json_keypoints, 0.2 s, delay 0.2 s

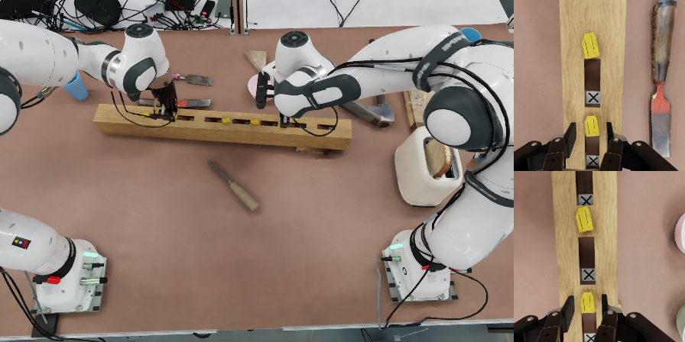R 439 -141 119, -1 0 -100, 99 -11 -1, 36. L 482 241 108, -3 -1 -100, 99 -10 -3, 40. Camera -200 -24 1073, 43 -2 -90, -3 -100 1
{"right": {"points": [439.2, -140.4, 239.4, 410.6, -137.6, 119.5, 466.5, -143.8, 119.2]}, "left": {"points": [485.9, 242.9, 227.6, 512.2, 238.2, 106.8, 452.2, 244.5, 108.5]}}

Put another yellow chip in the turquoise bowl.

{"right": {"points": [440.0, -141.0, 230.8, 411.5, -138.2, 110.9, 467.5, -144.5, 110.7]}, "left": {"points": [482.9, 245.7, 222.9, 512.5, 242.5, 102.9, 452.9, 249.2, 102.9]}}
